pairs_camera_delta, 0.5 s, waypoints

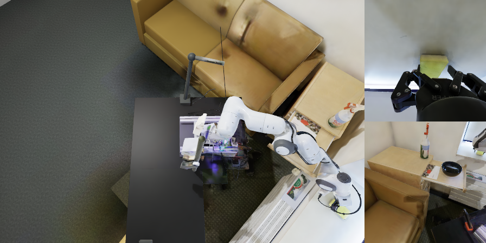R 1021 552 1607, 33 69 65, 76 -60 25, 87. Camera 1757, 0 -37 -93

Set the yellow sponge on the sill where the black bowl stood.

position x=+1 y=+5 z=-1 rotation rx=+0.3 ry=+0.6 rz=-0.1 grip=+1
